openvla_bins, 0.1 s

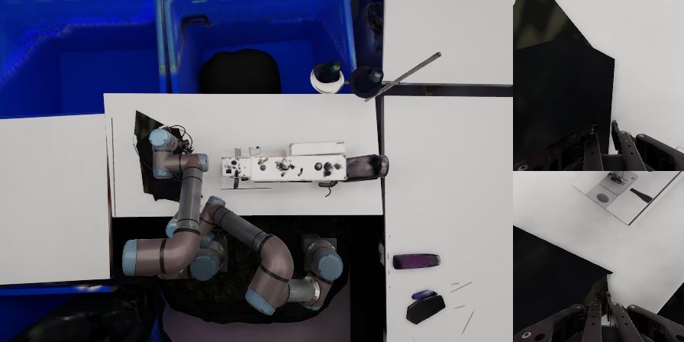R -312 158 1667, 7 -28 96, 70 70 15, 9. L -370 -101 1622, 4 10 99, 93 -37 0, 23. Camera 1696, 1 -1 -100

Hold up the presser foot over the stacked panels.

140 131 128 128 128 134 0 137 125 124 114 135 124 69
